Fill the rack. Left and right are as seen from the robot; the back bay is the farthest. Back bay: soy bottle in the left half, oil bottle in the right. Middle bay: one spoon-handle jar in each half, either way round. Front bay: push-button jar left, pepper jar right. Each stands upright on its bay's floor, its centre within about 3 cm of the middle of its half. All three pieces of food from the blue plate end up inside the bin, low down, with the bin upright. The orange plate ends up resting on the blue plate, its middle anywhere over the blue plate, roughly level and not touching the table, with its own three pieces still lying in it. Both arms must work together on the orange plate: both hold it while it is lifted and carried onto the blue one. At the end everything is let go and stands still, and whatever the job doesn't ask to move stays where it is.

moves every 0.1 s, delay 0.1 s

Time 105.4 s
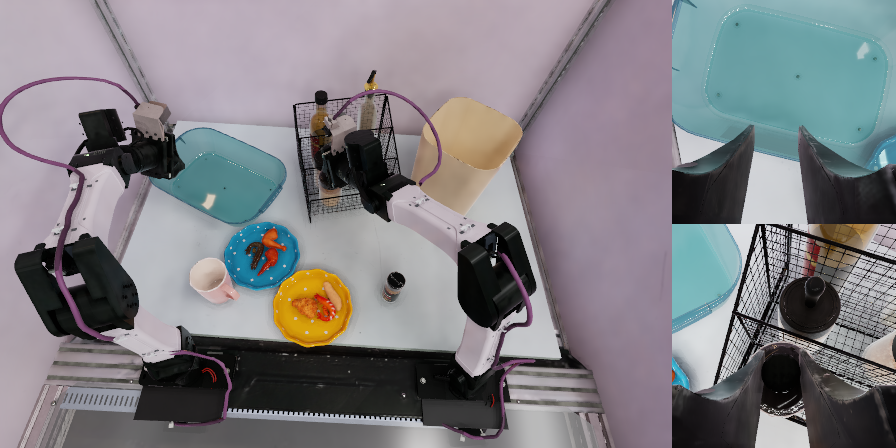C559 R497668395450539578584500554023 L406666392522559578596500473031

R497517504
R498516503
R500513501
R500505500
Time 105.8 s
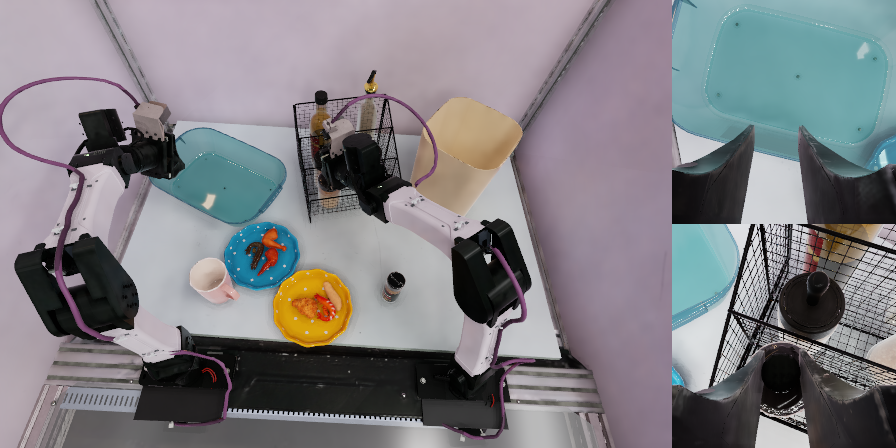C559 R496672395451540577584500554023 L406666392522559578596500473031

R500498500
R500498500
hold
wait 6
R500499500500500500521
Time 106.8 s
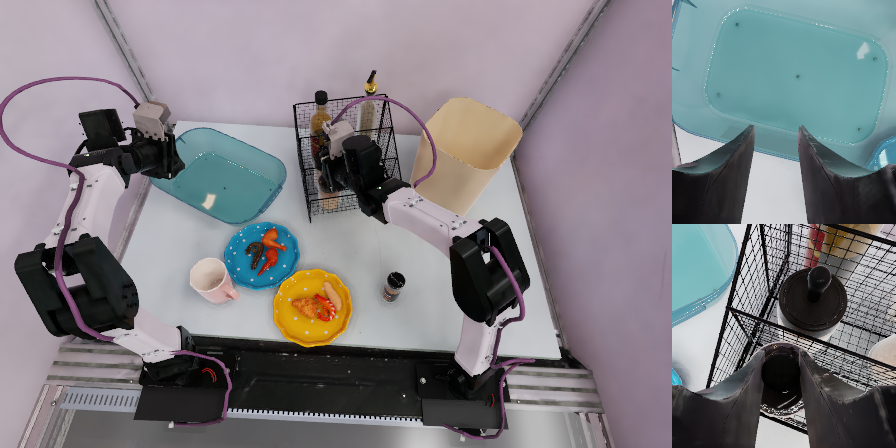C559 R496673396451540577584500554023 L406666392522559578596500473031

R500499500500500500521
R500499500500500500518
R501503498
R502505497497500498500
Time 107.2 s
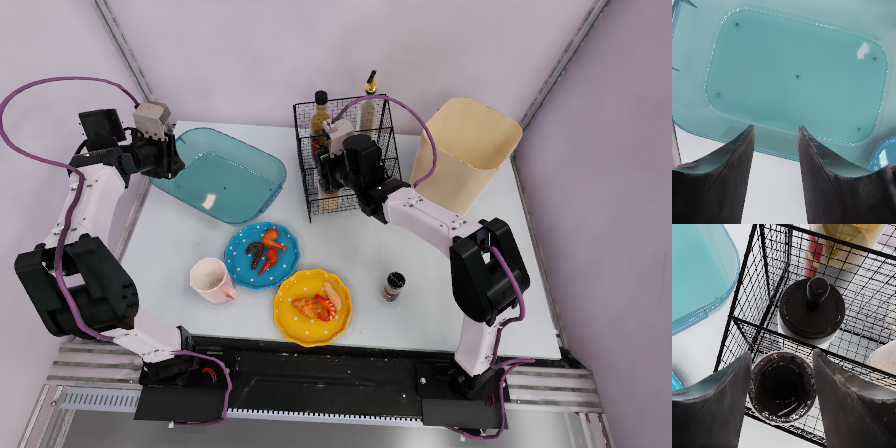C559 R495671396450537578584500554043 L406666392522559578596500473031

R502505497497500498500
R502505497497500498500
R505499493
R507491490
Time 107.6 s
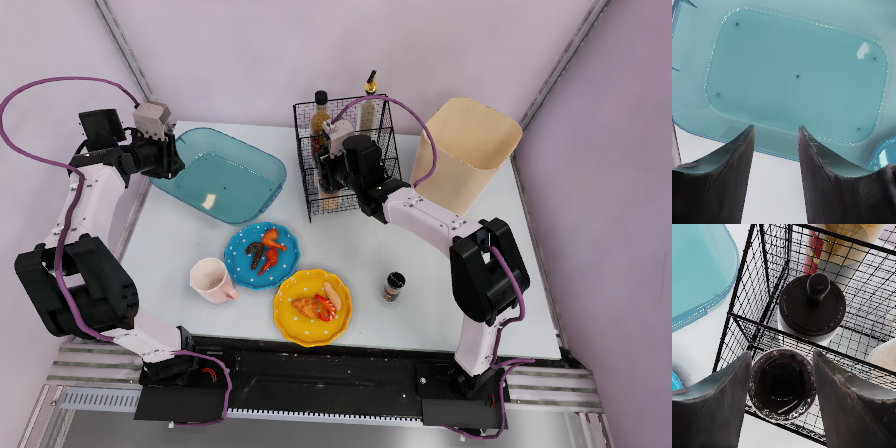C559 R496672396450539578584500554043 L406666392522559578596500473031

R512480484
R516469479499499499500
R519478478498499499508
R521495480496499497508
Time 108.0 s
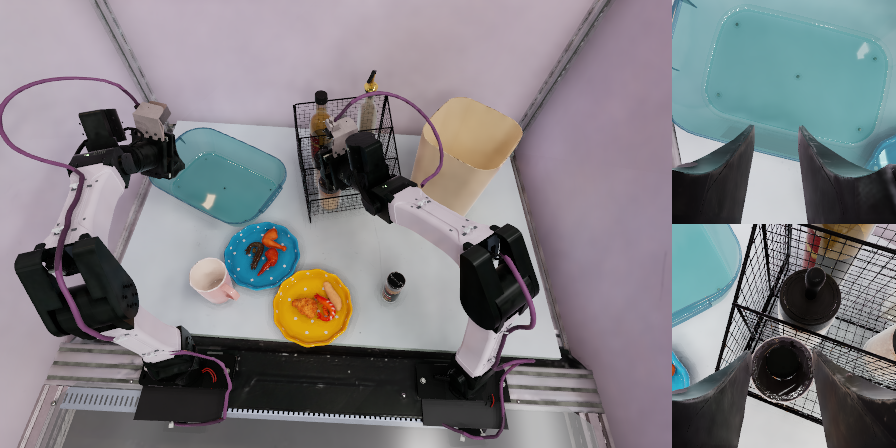C559 R498666392450539577584500554044 L406666392522559578596500473031

R525515475494499496510
R529532467493500494505
R528534463493500494500
R526523461497499496500
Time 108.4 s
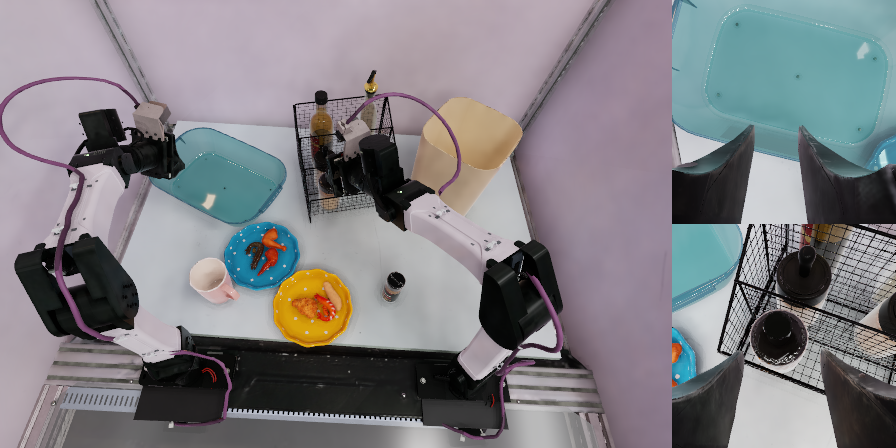C559 R504665385450542576584501554055 L406666392522559578596500473031

R524513461
R525513459
R524511460502500500506
R523511461503500501506
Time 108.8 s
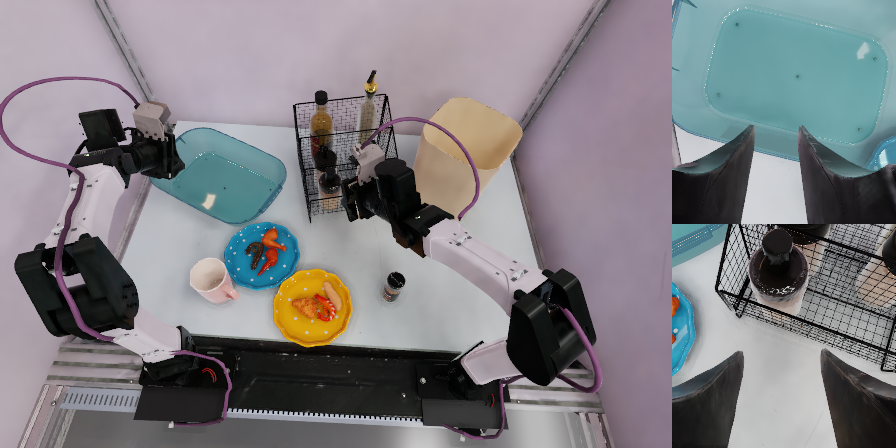C559 R512669372451545575584501554056 L406666392522559578596500473031

R521512461
R520514460
R519514460
R521517460
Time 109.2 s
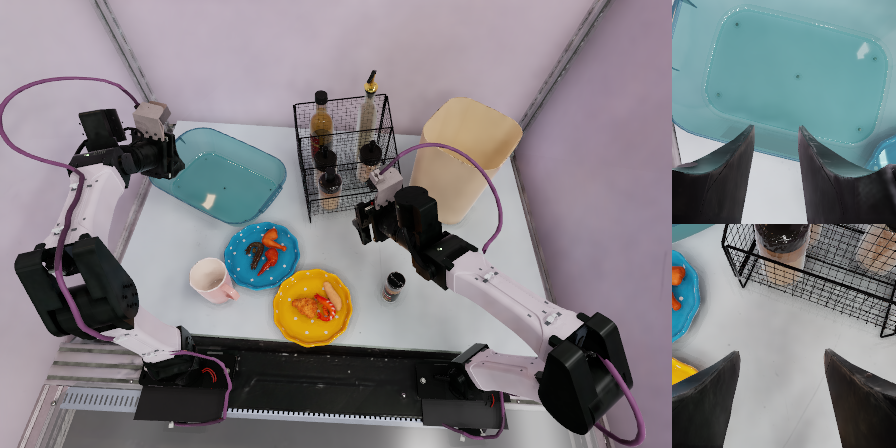C559 R519670359450542575583501555060 L406666392522559578596500473031

R523520461498501498500
R526525460496501496500
R527529460494501494500
R528534458491501492500
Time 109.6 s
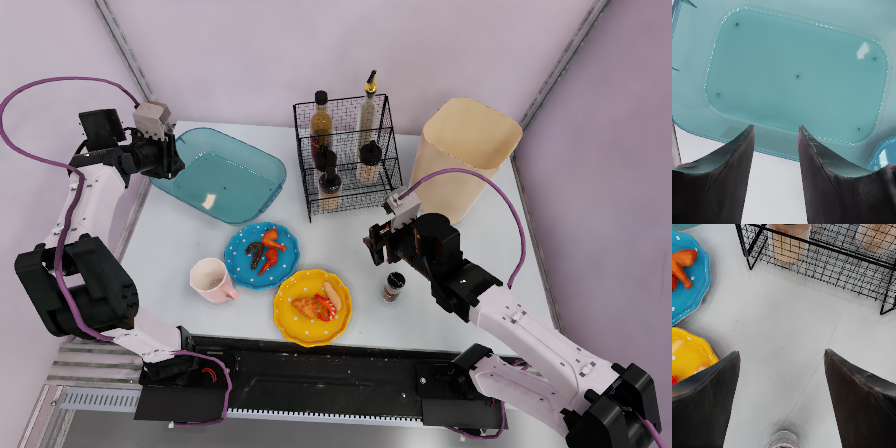C559 R525670348448538577583501556060 L406666392522559578596500473031

R529537458490501491500
R530540459489501491505
R523539470489501491505
R522539473488500490500
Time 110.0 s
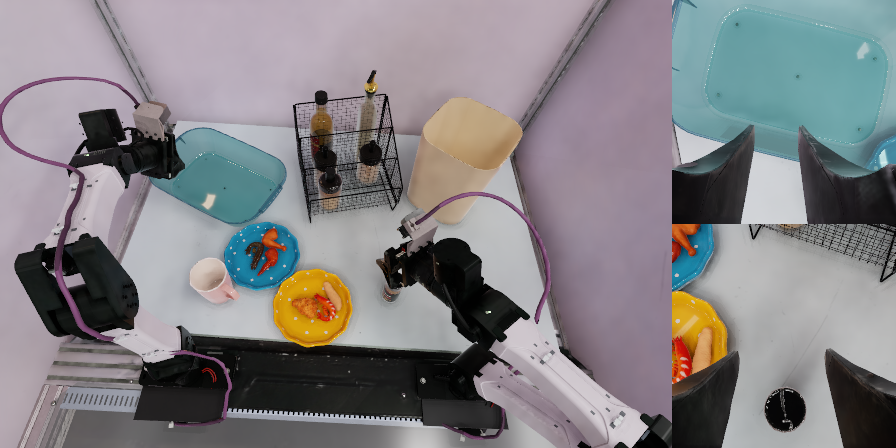C559 R532672336448540576583501556063 L406666392522559578596500473031

R520537476488500490500
R520537475488500490500
R519534476489499491500
R516531480490499492500
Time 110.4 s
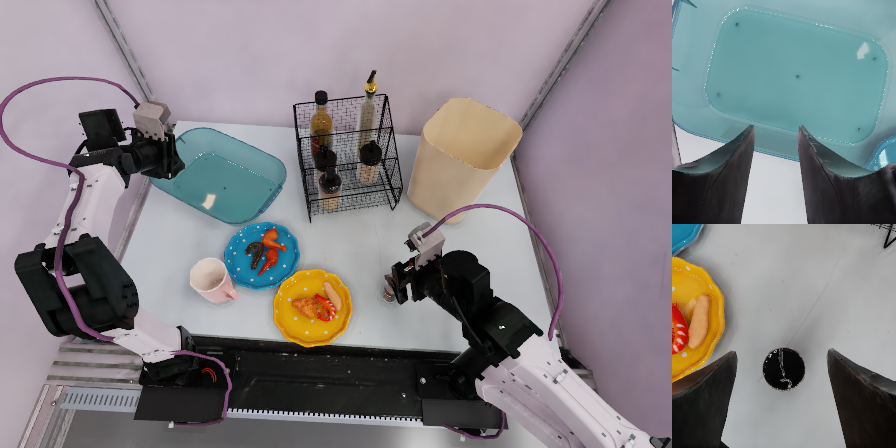C559 R537675329450546573583501556065 L406666392522559578596500473031

R514531483491499492500
R512532486491499491500
R511529487492499492500
R510527489492499492500
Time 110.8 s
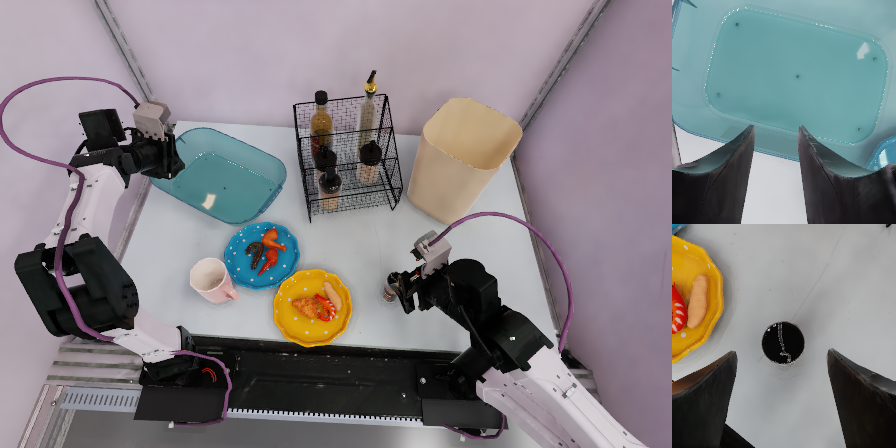C559 R540677325451549572583501556065 L406666392522559578596500473031

R510526489492499493500
R510525490493499493500
R509523492494499494500
R506521494495499494500
